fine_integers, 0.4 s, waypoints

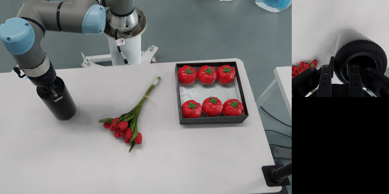R 575 52 204, 0 1 -100, -48 -88 0, 26. Camera 834 496 973, -44 -19 -88, -41 91 1
57494,5239,20450,-30391,7738,34,2605

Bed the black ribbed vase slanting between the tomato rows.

55547,20259,32752,-27375,4627,336,37
